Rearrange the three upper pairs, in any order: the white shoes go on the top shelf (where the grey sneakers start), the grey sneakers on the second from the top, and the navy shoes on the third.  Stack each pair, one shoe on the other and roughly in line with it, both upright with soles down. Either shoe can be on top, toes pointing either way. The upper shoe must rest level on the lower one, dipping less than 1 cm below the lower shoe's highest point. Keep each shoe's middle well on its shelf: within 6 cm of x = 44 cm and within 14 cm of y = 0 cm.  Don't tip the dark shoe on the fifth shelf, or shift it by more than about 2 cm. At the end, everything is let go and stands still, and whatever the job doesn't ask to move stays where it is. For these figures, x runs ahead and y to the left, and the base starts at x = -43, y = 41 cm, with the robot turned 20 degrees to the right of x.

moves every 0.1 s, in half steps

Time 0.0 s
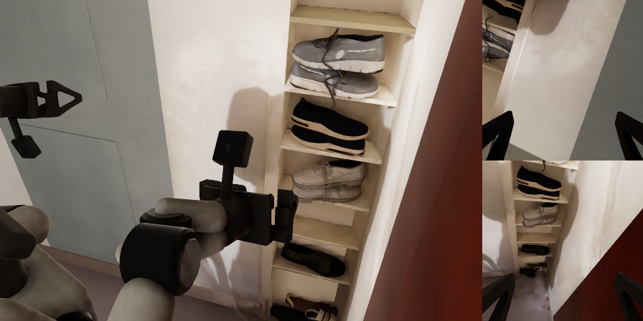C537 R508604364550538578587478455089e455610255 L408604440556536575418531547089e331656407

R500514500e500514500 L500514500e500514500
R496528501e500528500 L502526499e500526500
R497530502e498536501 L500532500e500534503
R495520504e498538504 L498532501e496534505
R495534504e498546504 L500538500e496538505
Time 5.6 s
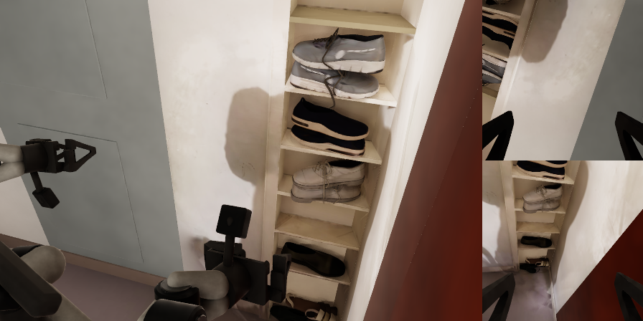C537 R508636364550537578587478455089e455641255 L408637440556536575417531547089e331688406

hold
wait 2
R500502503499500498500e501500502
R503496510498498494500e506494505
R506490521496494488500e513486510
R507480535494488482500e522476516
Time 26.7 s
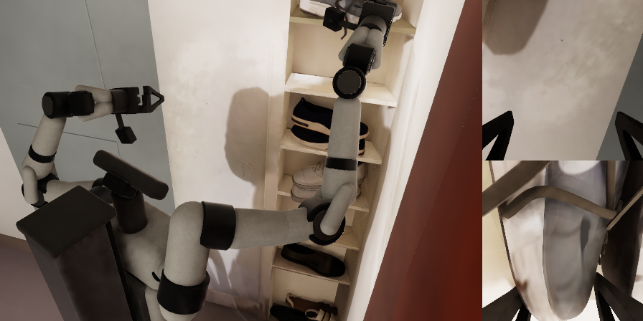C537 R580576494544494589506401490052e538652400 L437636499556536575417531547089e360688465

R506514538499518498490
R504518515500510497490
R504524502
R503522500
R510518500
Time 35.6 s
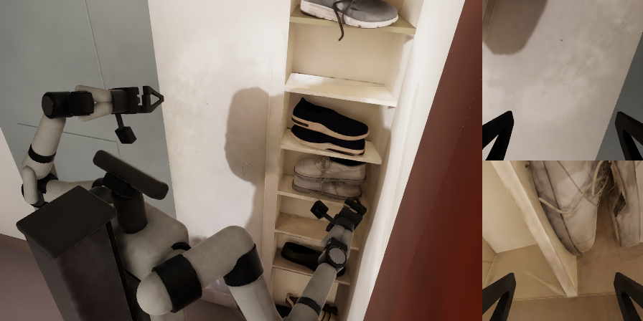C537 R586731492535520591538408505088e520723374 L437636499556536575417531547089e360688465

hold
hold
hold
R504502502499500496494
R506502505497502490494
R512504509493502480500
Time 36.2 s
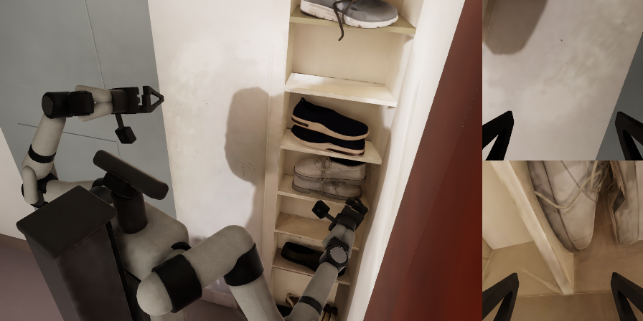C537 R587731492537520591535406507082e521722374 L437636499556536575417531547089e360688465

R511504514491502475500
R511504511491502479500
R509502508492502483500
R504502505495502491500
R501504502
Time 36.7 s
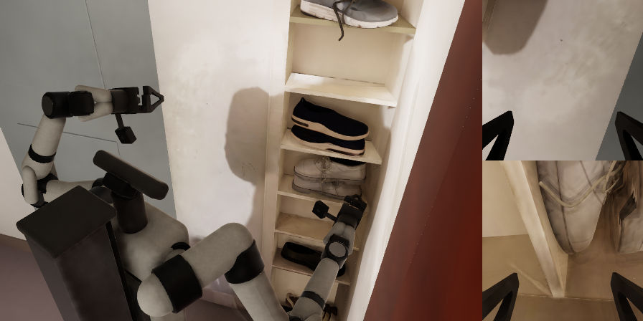C537 R589731494540520589523403512082e523720377 L437636499556536575417531547089e360688465

R503508513
R505510524
R507508535
R507502542
R507502545
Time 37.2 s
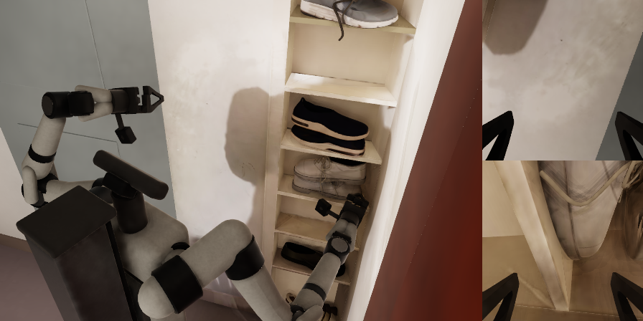C537 R593733499542521588523403513082e524718384 L437636499556536575417531547089e360688465

R507502545
R505504546
R504506545
R503504540
R500502540
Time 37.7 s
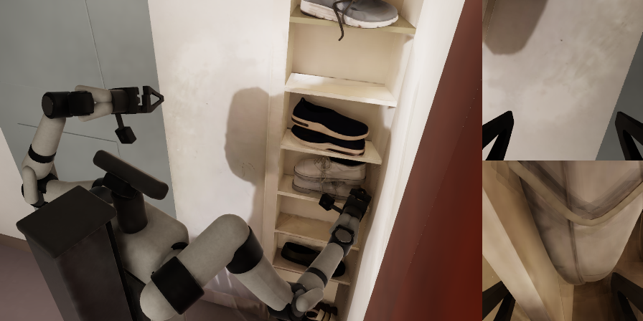C537 R597735507542521588523403512082e525714395 L437636499556536575417531547089e360688465

R494508528
R489514516
R489522509
R492526506
R489514509
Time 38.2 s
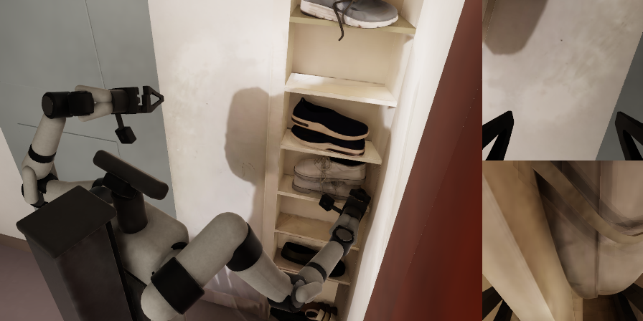C537 R598738509542520588522403511082e525712399 L437636499556536575417531547089e360688465

R488510507
R478510501
R469512496
R460516490
R460526480
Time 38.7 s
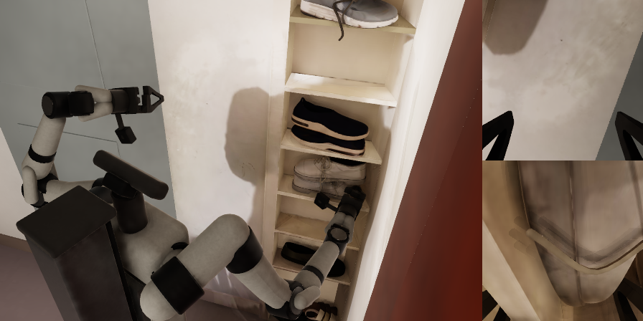C537 R593735509542518589520403510082e524715395 L437636499556536575417531547089e360688465

R455528481
R452530487
R454532490
R455532491
R468532494495498504500
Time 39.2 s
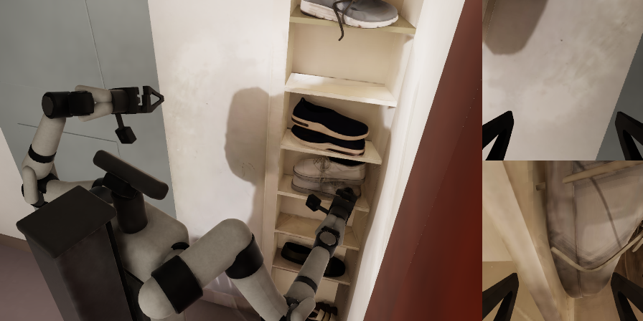C537 R586734506542517589520402509082e522720388 L437636499556536575417531547089e360688465

R478532497495496504500
R493518498495498504500
R504506495
R506502485
R507498480
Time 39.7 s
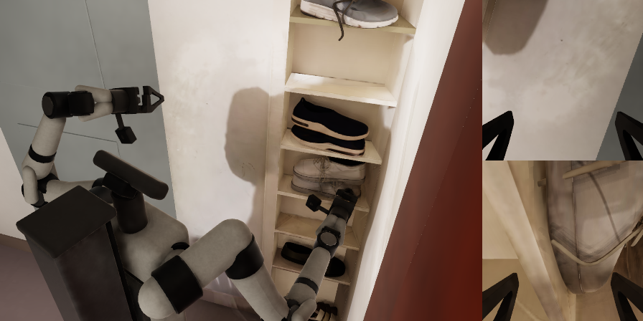C537 R587734505542519589521403511082e522720386 L437636499556536575417531547089e360688465

R495494464
R479498453501498502500
R484514459507496515500
R496524472511496524500
R502520486517494532500
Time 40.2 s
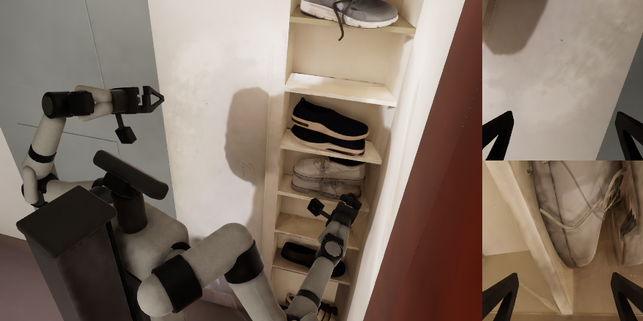C537 R585732497537517591531405505082e521722378 L437636499556536575417531547089e360688465

R502514493524492537500
R504514495519494531507
R496514498511494521507
R493510500506496511505
R497508500
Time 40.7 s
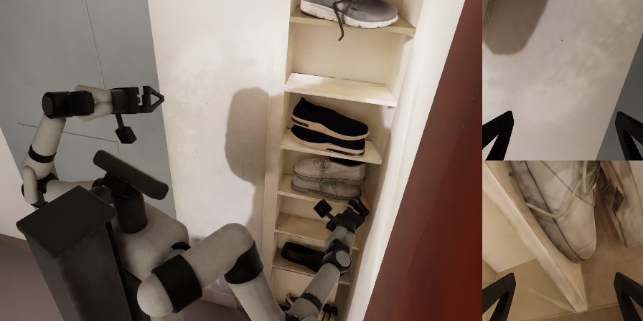C537 R587733495530513594548412496088e520723379 L437636499556536575417531547089e360688465

R496508501
R494508502
R494508502
R496508501
R497506500
R498504501
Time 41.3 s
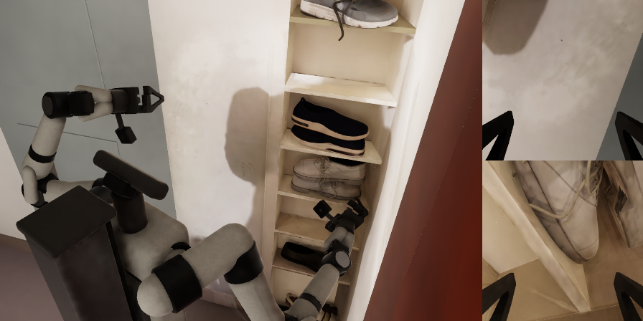C537 R586733496530513594549413496088e520723379 L437636499556536575417531547089e360688465

hold
hold
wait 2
R497500487500500500460
R495500474499500498460
R498504474491504492460
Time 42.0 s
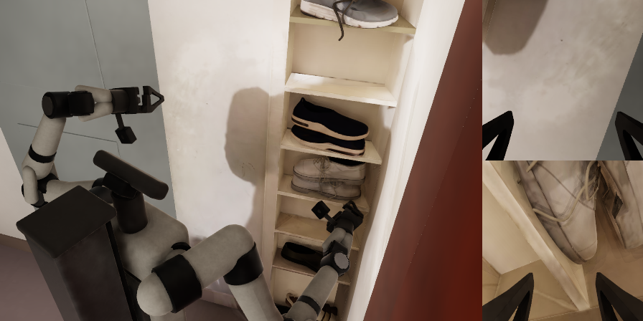C537 R585733494530512595548412496047e519724377 L437636499556536575417531547089e360688465

R508506481485510484460
R512498493480512477468
R512494499479512476483
R513496497478514474500
R515494496476514473500
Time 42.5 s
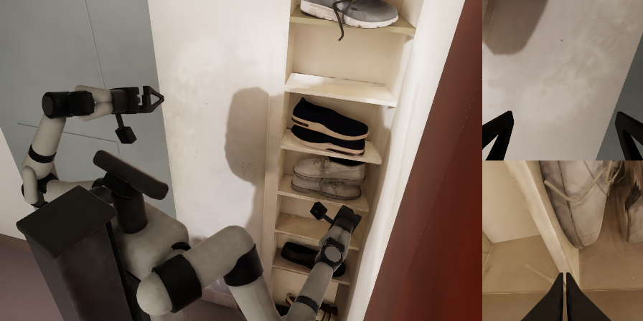C537 R587734492543521588531405508003e519723375 L437636499556536575417531547089e360688465

R516492498478512474500
R517486499479512473500
R516486498482512476500
R512490499485510481500
R509494498493504490500
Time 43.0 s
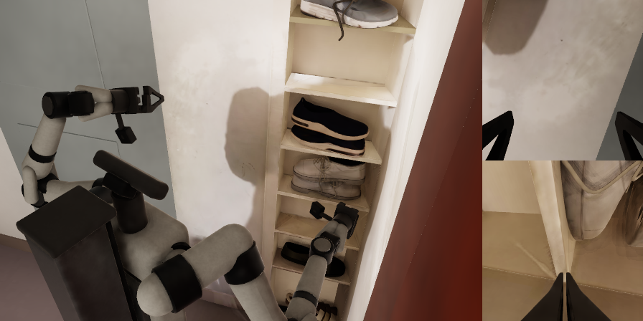C537 R590733492555526580516403520003e521721375 L437636499556536575417531547089e360688465

R506494498
R505494496
R502496499
R503496500
R503496500
R504496499
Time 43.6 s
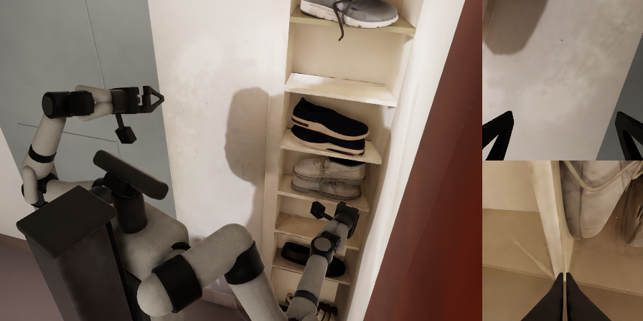C537 R590732491555526580515403521003e522721375 L437636499556536575417531547089e360688465

R502498499
hold
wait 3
R510496510
R516490521
R522488531
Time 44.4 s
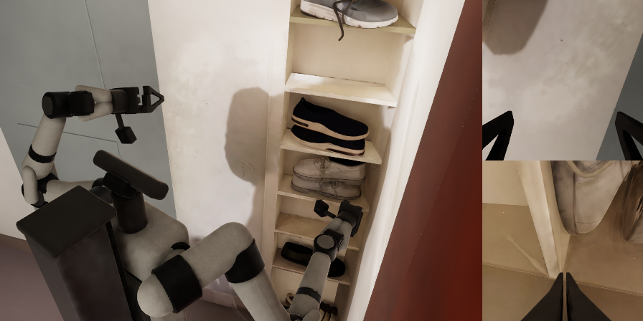C537 R594731493556526579514403522003e523719378 L437636499556536575417531547089e360688465

R515492542
R517500542
R520500543
R516498541
R510496540
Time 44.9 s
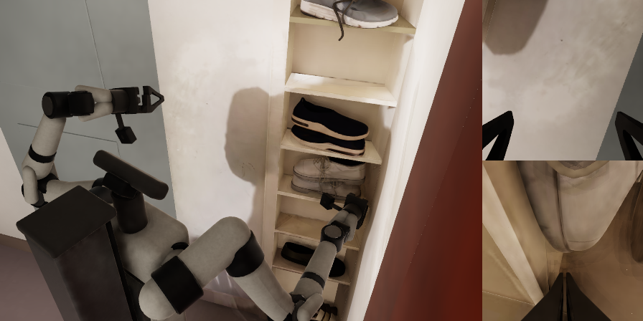C537 R600732501556527578516404522003e525716388 L437636499556536575417531547089e360688465

R507496535
R506498531
R495498524
R486498518
R477504515
